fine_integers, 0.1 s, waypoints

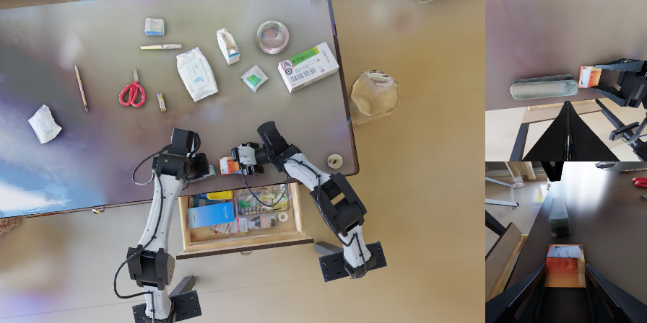R 406 -15 14, 5 86 -51, 100 -8 -4, 57. L 406 92 93, 0 -26 -97, 1 -97 26, 0. Camera 248 -3 1233, 13 -3 -99, -25 -97 0
40633,-1508,1366,-16701,-15084,-9122,5671,40618,9214,9288,28817,100,-19,0

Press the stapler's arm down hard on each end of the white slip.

41517,-624,2489,-16645,-15170,-9523,5208,40598,8922,8751,28888,-111,-135,0
